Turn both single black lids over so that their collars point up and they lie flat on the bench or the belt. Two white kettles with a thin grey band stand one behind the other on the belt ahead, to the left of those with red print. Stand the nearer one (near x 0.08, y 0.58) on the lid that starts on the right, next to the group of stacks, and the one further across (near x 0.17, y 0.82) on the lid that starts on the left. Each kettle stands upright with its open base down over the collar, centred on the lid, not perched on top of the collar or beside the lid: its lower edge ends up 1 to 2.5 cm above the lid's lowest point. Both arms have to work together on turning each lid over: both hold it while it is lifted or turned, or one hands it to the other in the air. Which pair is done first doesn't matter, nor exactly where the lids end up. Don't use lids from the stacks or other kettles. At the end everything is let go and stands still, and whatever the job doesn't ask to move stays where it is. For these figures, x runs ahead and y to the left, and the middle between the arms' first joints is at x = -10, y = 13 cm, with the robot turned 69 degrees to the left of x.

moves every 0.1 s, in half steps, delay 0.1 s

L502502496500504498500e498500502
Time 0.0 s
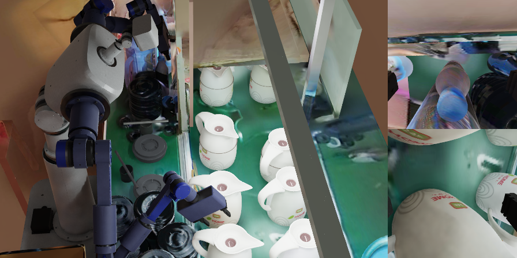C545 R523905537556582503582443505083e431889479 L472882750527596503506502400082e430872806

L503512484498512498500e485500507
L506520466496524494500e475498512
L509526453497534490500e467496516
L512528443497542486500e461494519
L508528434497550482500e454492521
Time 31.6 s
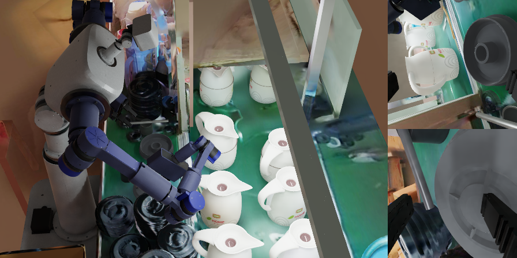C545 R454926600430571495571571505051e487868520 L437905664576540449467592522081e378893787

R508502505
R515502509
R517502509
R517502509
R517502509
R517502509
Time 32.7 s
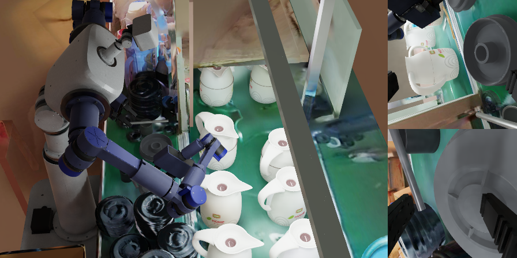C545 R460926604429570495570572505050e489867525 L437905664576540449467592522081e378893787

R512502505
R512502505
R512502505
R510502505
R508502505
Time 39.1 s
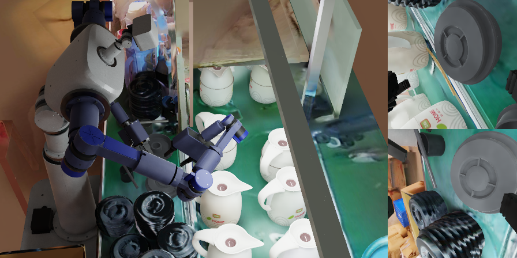C545 R479905608430571495571570504081e496855532 L455916619554564445455577545081e387909731

L506520496
L506520498
L508518499
L508518497
L508520495
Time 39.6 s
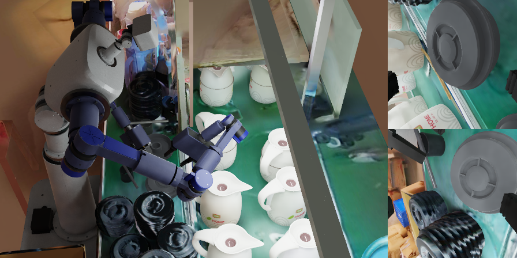C545 R479905608430571495571570504081e496855532 L457921618554564445455577545081e388910733

L509522493
L511524491
L511524491
L511522491
L511522491
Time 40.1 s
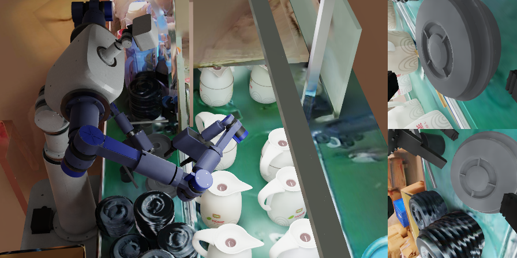C545 R479905608430571495571570504081e496855532 L459928616554564446455577546081e390910733

L509520491
L509518491
L511512489
L511506489
L511504491
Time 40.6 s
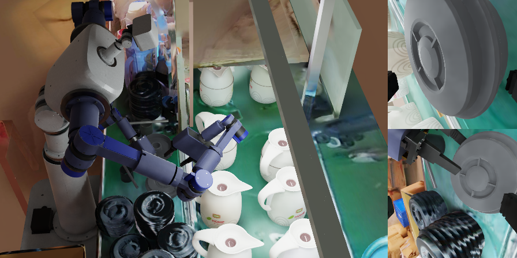C545 R479905608430571495571570504081e496855532 L462932613554564446455577546081e392910731

L511502491
L506500494500500500486
L502498498500500500486
L502500500500500500494
hold
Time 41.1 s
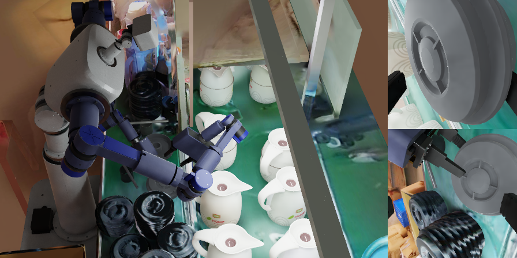C545 R479905608430571495571570504081e496855532 L463932612554564446455577546069e393910730

hold
hold
L498500502500500500486
L496500504500500500486
L494500506500500500479
L493500508500500500484
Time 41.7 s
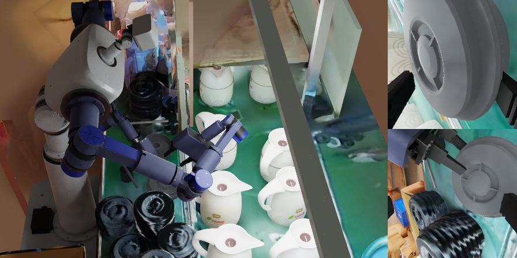C545 R479905608430571495571570504081e496855532 L463932613554564446455577545047e393910730

L494500506500500500479
L494500506500500500484
L496500504500500500467
L498500504500500500471
L500500502500500500475
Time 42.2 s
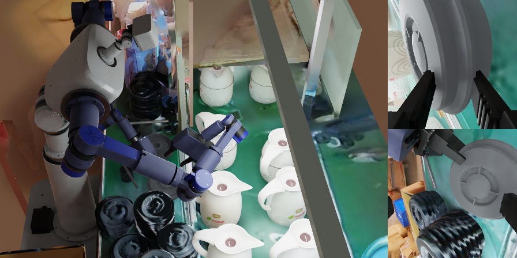C545 R479905608430571495571570504081e496855532 L462932614554564445455577545025e392910732

L500500500500500500475
L498492500500500500476
L498484502
L496476502494502496490
L494468502491504491490
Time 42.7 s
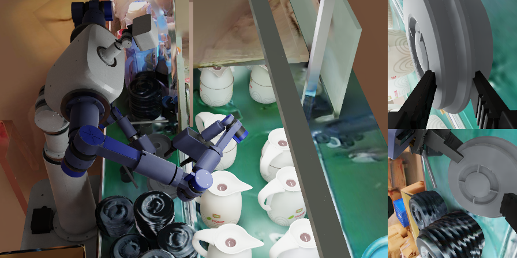C545 R479905608430571495571570504081e496855532 L462928614555562444456578544023e390910733

L492464505484498495478
L487458507478492501479
L483460509474490506480
L483462509471490510480
L483466511473488512480
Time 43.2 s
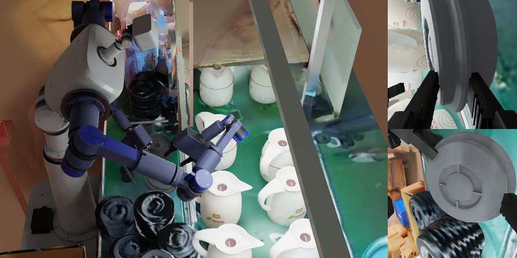C545 R479905608430571495571570504081e496855532 L458918616558550436453585524020e383909738

L483470509473488514490
L483474507473488514490
L487478507475488516490
L490484505475488518490
L490488505475488518490
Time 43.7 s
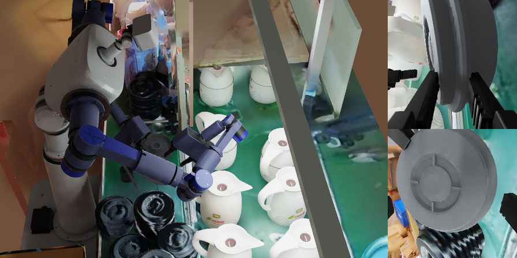C545 R479905608430571495571570504081e496855532 L455911618559542431439579495020e368905739

L494494504459476541490
L498498500443462566490
L498500500441458572490
L496500498441458574490
L498500498439458574490
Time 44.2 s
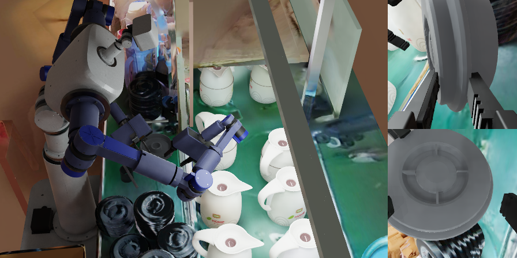C545 R479905608430571495571570504081e496855532 L454910619559541430420520444020e350896730

L498500498439458572490
L498500500467476540490
L498500500493496508490
hold
hold
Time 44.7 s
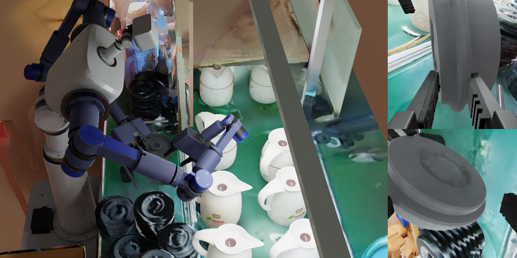C545 R479905608430571495571570504081e496855532 L453911618559541430432478430019e339887720

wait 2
R500500500504498500500e500500496
R500500498512494499500e499500486
R502500494520490497500e500496474
R503500490530484496500e499494462
R503498488538480495500e497492454
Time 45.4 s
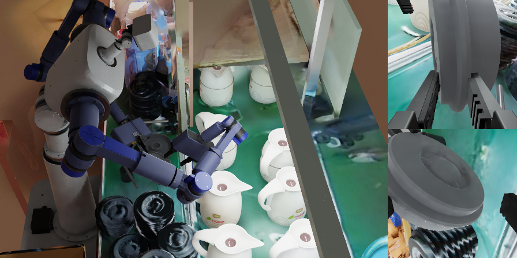C545 R479905607431572500571568521081e496854527 L453911618559541430432478430019e339888720

R503494488542478495500e496490448
R501492486545474491500e494488445
R499490486547474489500e492486441
R497488486545474489500e490484441
R497488486543474487500e488484445
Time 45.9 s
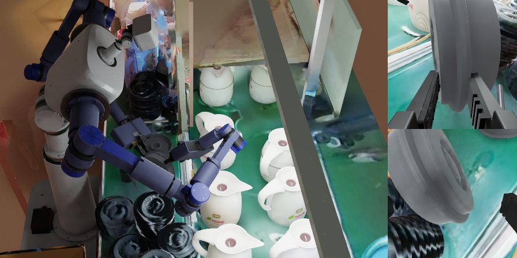C545 R479903604435574516565543563081e494851513 L453911618559541430432478430019e339888720

R495486488541476487500e488486447
R493486487535478488500e487486453
R495488490529482490500e489488461
R496492494522488494500e490492471
R498496496512492495500e493494483
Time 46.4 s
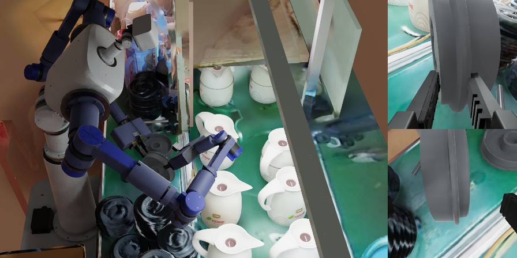C545 R478900601439574527553514583081e491848502 L453911618559541430432478430019e339888720

Re498498494
hold
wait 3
R490512505e498508504
R473538516498498502500e497522514
R471544518e499524518
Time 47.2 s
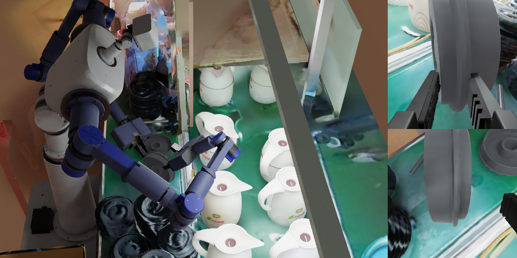C545 R475903602439574527551512585081e491848501 L453911618559541430432478430019e339888720

R483522509e497514508
R496504500
hold
hold
hold
R498502502500498500483
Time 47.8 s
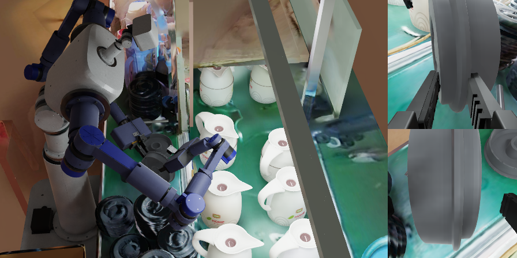C545 R473906604438574526551512585081e490851503 L453911618559541430432478430019e339888720

R498504502500498500483
R498502500500500500491
R498502500500500500480
R498504502500500500481
R498504502500500500491
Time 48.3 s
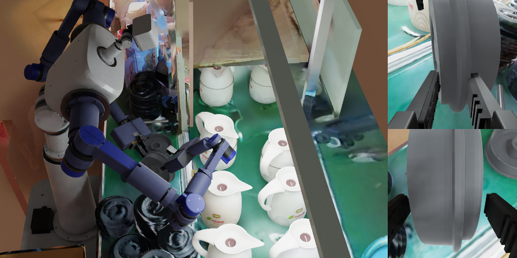C545 R472906604438574526551513585050e490851503 L453911618559541430432478430019e339888720

R498502500500500500460
R500500500500500500460
R500500500500500500460
R500500500500500500460
R500500500500500500460
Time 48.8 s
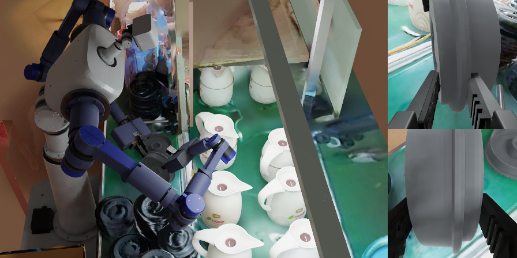C545 R472906604438574526551513585042e490851503 L454911618559541430432478430019e339888720

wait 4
L500498502500500500527
L498498502500500500527
L496496506500500500540
L491492511500500500527
L485486519500500500524
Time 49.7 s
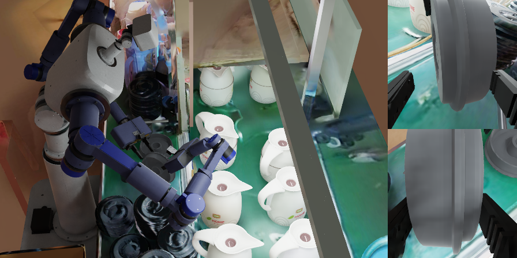C545 R473907604439575526551512585042e490851503 L453909620559540430432478430068e338887721

L478482523500500500514
L476480524500500500505
L476478528
L485488517
L496500504
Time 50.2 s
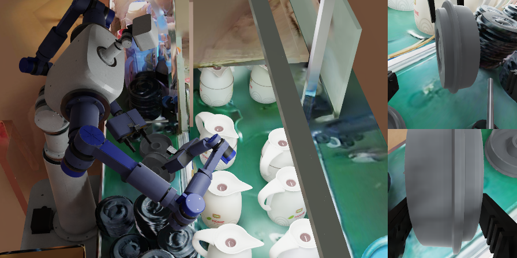C545 R473907604439575526551512585042e490851503 L448904626559540430432478430081e333883726

hold
hold
R500500500475530510490
R500500500452558521490
R500500500448562521490
R500500500446564520490
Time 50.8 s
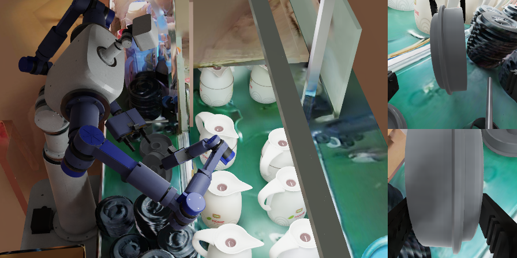C545 R472907604438574525573542554042e491850503 L448904626559540430432478430081e332883726

R502498500448564523490
R502498500448562523490
R494506504465532512490
R487514509486502503490
R485516511490496503490
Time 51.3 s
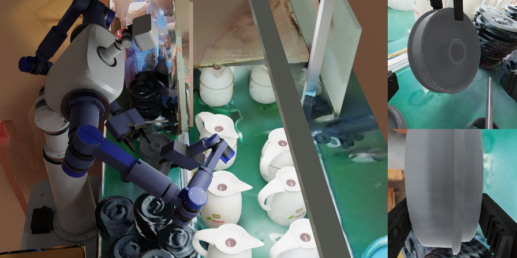C545 R471908605437575522577564503042e493847505 L448904626559540430432478430081e332883726

R487516511488496503490
R487516511488496503490
R485516511488496503490
R485516511488496501490
R485516511488496501490
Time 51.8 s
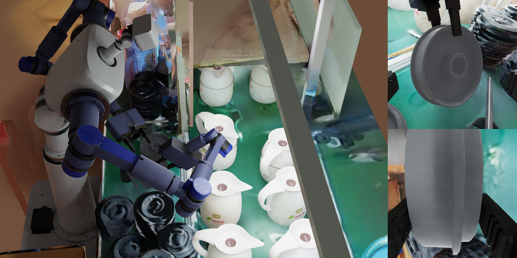C545 R467913607435575511575566499042e496849515 L448904626559540430432478430081e332883726

R485516509488496503490
R485516509488496503490
R497514508494498502514
R508514503500500498513
R510518499500500498523
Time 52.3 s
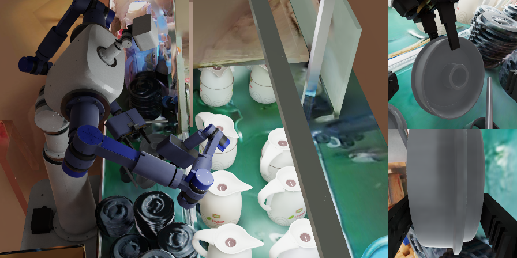C545 R466916610434575504575566495055e497850523 L448904626559540430432478430081e332883726

R510520499500500498513
R512522499500500496520
R512524499498500496515
R514524499498500496506
R514524501
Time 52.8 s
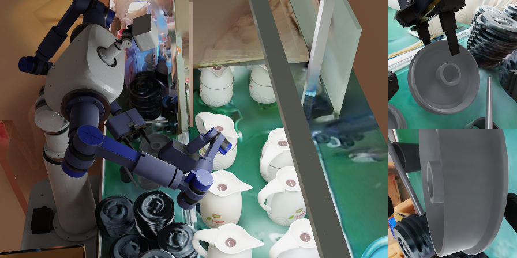C545 R469923609436577504577564494082e497851523 L448904626559540430432478430081e332883726

R512520501500500498500
R512520499500500496500
R514522499
R510516499500500496500
R510516499
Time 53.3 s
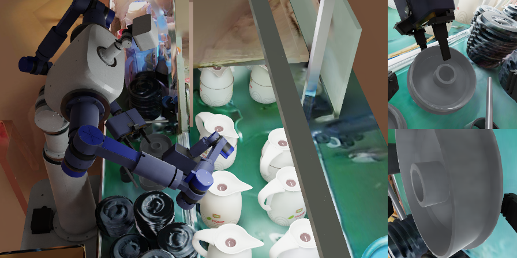C545 R473928609439579504579562494082e496852524 L448904626559540430432478430081e332883726

R514520499500500496500
R512520501498500494500
R512516501
R516510499500500496500
R520506497
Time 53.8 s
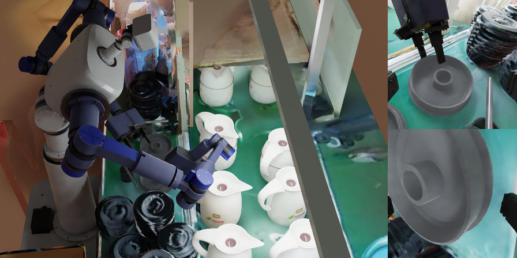C545 R476932609441581504581559494082e496853525 L448904626559540430432478430081e332883726

R522494499
R520484499
R516462499
R514444499
R510428501
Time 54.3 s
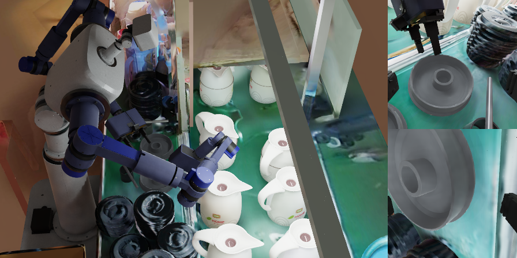C545 R481926608442581503581558495082e498849525 L448904626559540430432478430081e332883726

R508416501
R506414500
R502416500
R500452500
R502490500
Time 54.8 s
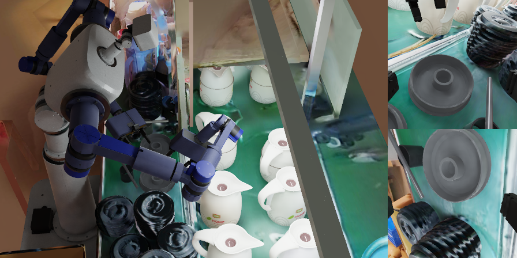C545 R482905609442581504581558495082e500840523 L448904626559540430432478430081e332883727

hold
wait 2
L492502501e494494504
L473512510500504498500e478482523
L450524525498508494500e463466548
L429530539496510494500e451448571
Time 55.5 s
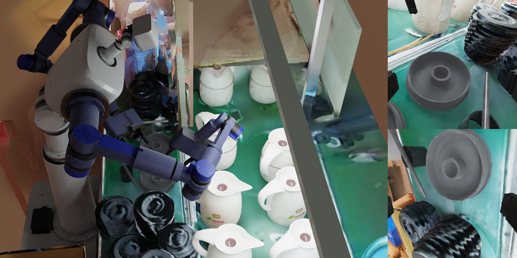C545 R482905609442581504581558495082e501839523 L442907628558538428429480432081e328878733

L416530556497508492500e446432587
L411526576499504490500e447416601
L414518592501500488500e455404605
L421512603503496488500e465398606
L434504610505492488500e477398599
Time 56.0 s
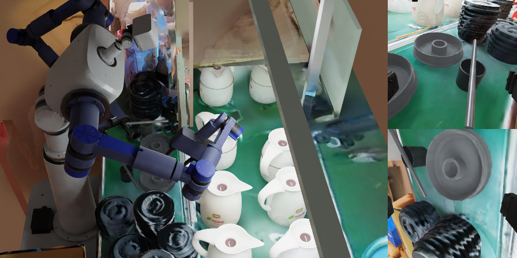C545 R482905609442581504581558495082e501839523 L421912650561531427426488434081e317858756

L447498609509492489500e490404590
L457498597509490493500e499418576
L471498576508492495500e504440556
L483498543506494496500e504466532
L495500516e501488512
